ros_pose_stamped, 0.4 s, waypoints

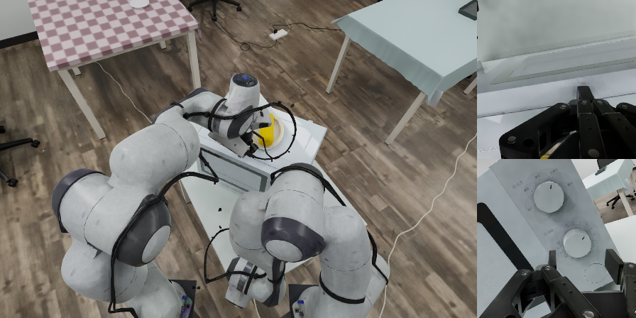R 300 -119 117, 91 -42 0, -36 -79 -50, 57. L 461 25 277, -1 0 -100, 57 82 0, 0. Camera -135 28 1129, 56 1 -83, 4 -100 2
right_pose: {position: {x: 0.3003, y: -0.1188, z: 0.1167}, orientation: {x: -0.627, y: 0.324, z: -0.707, w: 0.034}}
right_gripper: {position: 0.0570}
left_pose: {position: {x: 0.4607, y: 0.0253, z: 0.2767}, orientation: {x: -0.299, y: -0.954, z: -0.001, w: 0.003}}
left_gripper: {position: 0.0001}

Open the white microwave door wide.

right_pose: {position: {x: 0.3007, y: -0.1195, z: 0.1124}, orientation: {x: -0.626, y: 0.325, z: -0.708, w: 0.031}}
right_gripper: {position: 0.0572}
left_pose: {position: {x: 0.4578, y: 0.0257, z: 0.2757}, orientation: {x: -0.299, y: -0.954, z: 0.000, w: 0.005}}
